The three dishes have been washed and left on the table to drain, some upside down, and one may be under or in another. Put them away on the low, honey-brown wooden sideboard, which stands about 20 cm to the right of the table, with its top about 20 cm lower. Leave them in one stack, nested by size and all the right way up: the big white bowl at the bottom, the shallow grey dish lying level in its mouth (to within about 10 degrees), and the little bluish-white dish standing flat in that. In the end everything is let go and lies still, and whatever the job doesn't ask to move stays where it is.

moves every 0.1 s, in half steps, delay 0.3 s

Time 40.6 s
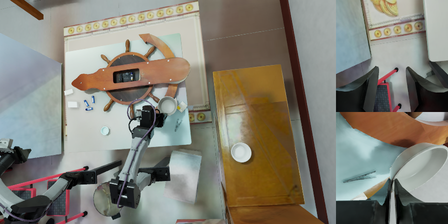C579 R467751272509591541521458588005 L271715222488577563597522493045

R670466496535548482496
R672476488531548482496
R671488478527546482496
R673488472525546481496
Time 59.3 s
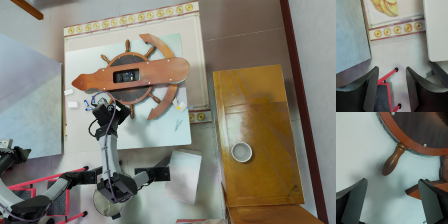C579 R400747272477586546573484566083 L271715222488577563597522493045

R370514401470488506500
R395528406470494500500
R415538415468500496500
R451538443472506496500
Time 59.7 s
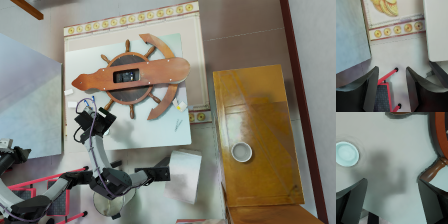C579 R378750260471590533565493576083 L271715222488577563597522493045

R474532463478510495500
R487510479486510499500
R485494485490506503500
R483486487494504506500
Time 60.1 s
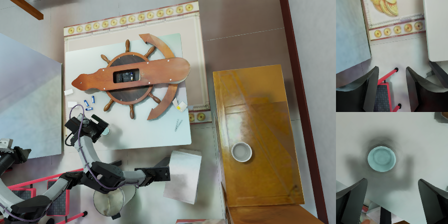C579 R367757249475595520562500578083 L271715222488577563597522493045

R483484489496502506500
R485488487494502506500
R485488487494502506500
R485488489496500506500
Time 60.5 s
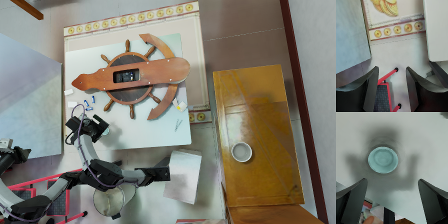C579 R367759248477596518565501576083 L271715222488577563597522493045

R489490491
R494492494
R496494498
R498494500
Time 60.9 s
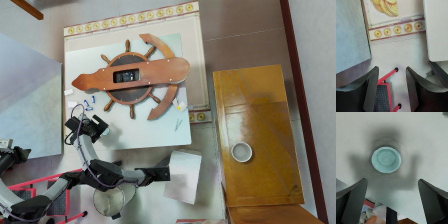C579 R366758247476596517565503576083 L271715222488577563597522493045

R498494502
R500494502
R500494502
R500496502
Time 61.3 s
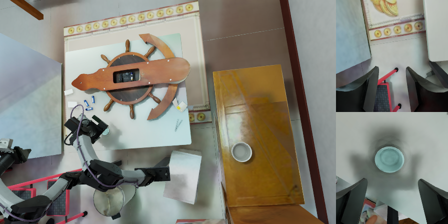C579 R365758246475596516565504576083 L271715222488577563597522493045

R500496502
R500496502
R500496502
R500496502
R500496502
R500496502
R500496502
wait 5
R496512500
R492524500500502498500
R488542501
R484560501
R482568503
R486578503498502494500
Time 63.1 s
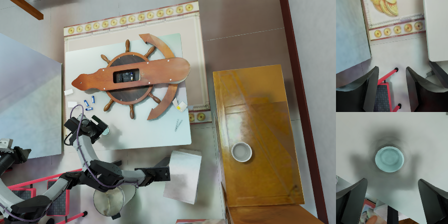C579 R365758246475595516565504576083 L271715222488577563597522493045

R492580502498502492500
R496578502498502492500
R500566500498502492500
R504556498498504494500
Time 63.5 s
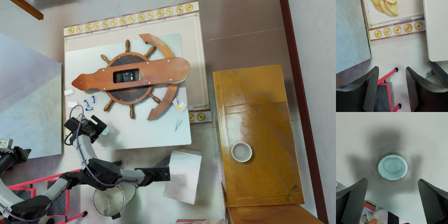C579 R362761247473595517564505576083 L271715222488577563597522493045

R508550496498504494500
R508548496498504492500
R508546496498502492500
R508544496498502492500
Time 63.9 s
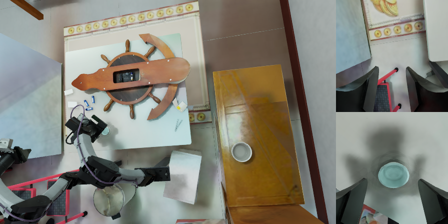C579 R361764248473595517564505577083 L271715222488577563597522493045

R510540495498502492500
R508528498498502494500
R504510502
R500502502
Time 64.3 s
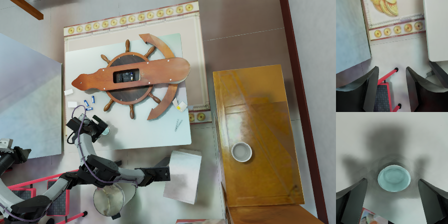C579 R361768247474595516565504576083 L271715222488577563597522493045

hold
hold
R502500498500500500460
R502500498500500500460
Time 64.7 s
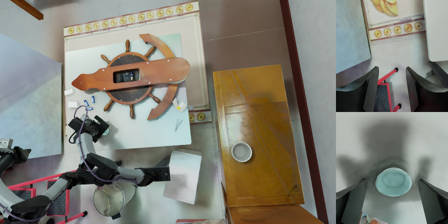C579 R361770247476596516565504576083 L271715222488577563597522493045

R502498498500500500470
R502498500500500500486
R502498500500500500486
R502498500500500500486
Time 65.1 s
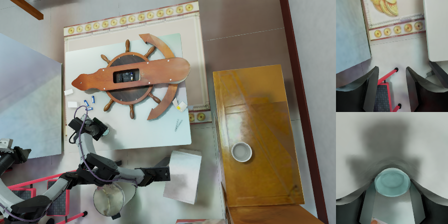C579 R362770247476596516565504576053 L271715222488577563597522493045

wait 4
R500470502
R496444502
R511400515500506500490
R520358531502510502490
R555362559504522504490
R593384581504534504490
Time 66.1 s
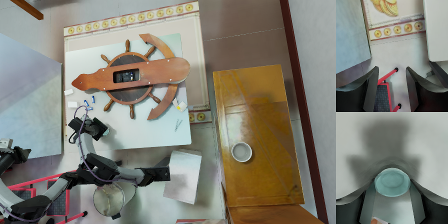C579 R362769247477596515565504576053 L271715222488577563597522493045

R627426587502542502490
R635452587500544500490
R633462577502542502490
R632464569504542502490
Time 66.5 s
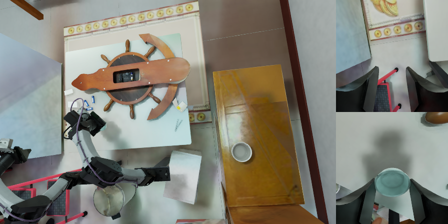C579 R369754256477595520574504568053 L271715222488577563597522493045

R637464558504542502490
R641468552504542502490
R645470544504542502490
R646472536504542502490
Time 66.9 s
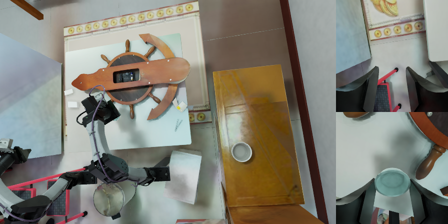C579 R390752270483595525588504547053 L271715222488577563597522493045

R648472528506542502490
R647472522506540502490
R649474512506540502490
R649474508508540502490
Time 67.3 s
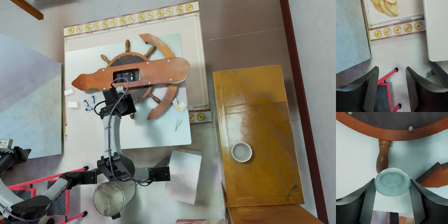C579 R413751277490595529597504523053 L271715222488577563597522493045

R648474496508540500490
R646472494510540499490
R646472490510540499490
R648474488512540497490
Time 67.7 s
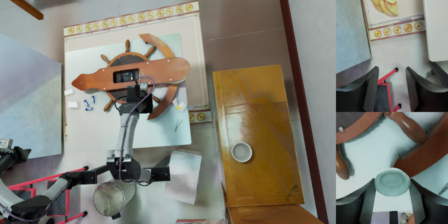C579 R437751279497595530600504498053 L271715222488577563597522493045

R647476484512540497490
R647480482512538497490
R647484478510538495490
R649486480510538495490
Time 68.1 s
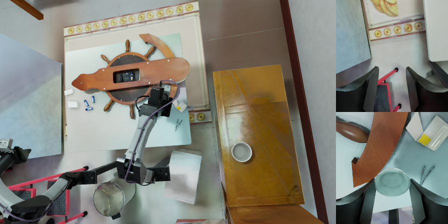C579 R460751275505595530596504473053 L271715222488577563597522493045

R649492480510536495490
R655498481510536493490
R655504475508534494490
R655504473508532494490
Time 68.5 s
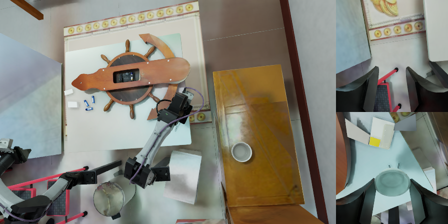C579 R482751269513595529587504450053 L271715222488577563597522493045

R652506467508532494490
R652508461508530492490
R650514454508530492490
R649518450506528492490
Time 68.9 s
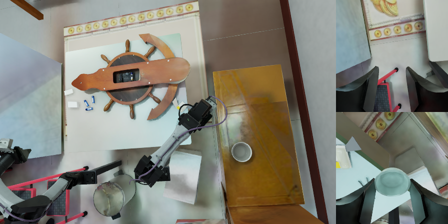C579 R504754262519595526574504432053 L271715222488577563597522493045

R645522444506528492490
R643524436506526492490
R636528426504526492490
R634530420504526492490
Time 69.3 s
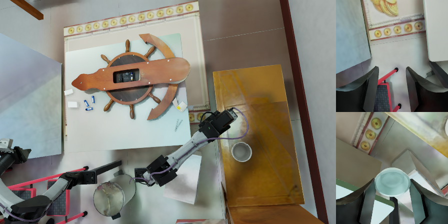C579 R525759253525594522559504419053 L271715222488577563597522493045

R627538415504524492490
R621544413504524494490
R613560414502520494490
R608572418502518496490
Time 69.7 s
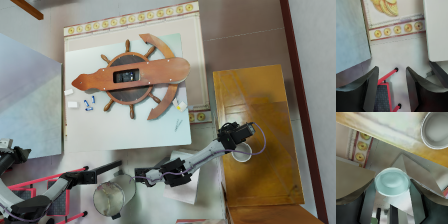C579 R543765240529594518543504410053 L271715222488577563597522493045

R592590427500514498490
R584604433500512500490
R565604450500508500490
R554598463500504500490
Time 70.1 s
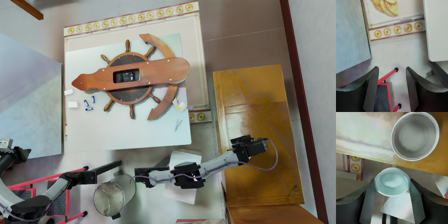C579 R558777226531594513529503405053 L271715222488577563597522493045

R539572476
R537550486502498496490
R532520490502498494490
R532504492502498492490
